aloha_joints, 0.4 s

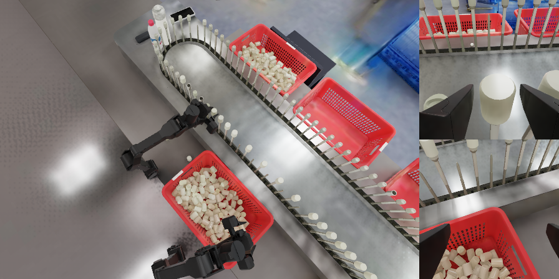R joints 0 83 114 -69 0 0, 355 -235 410, 78 0 -63, 0 -100 -1, 86. L joints 12 83 84 -26 -3 -1, 436 336 350, 88 24 -41, 26 -96 0, 41. Camera 241 -93 1342, 12 29 -95, 93 -36 1
[0.211, 1.442, 1.467, -0.452, -0.050, -0.024, 0.48, 0.000, 1.453, 1.987, -1.212, 0.002, 0.008, 1.00]

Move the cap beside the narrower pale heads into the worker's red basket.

[0.211, 1.442, 1.467, -0.452, -0.050, -0.024, 0.00, 0.000, 1.453, 1.987, -1.212, 0.002, 0.008, 1.00]
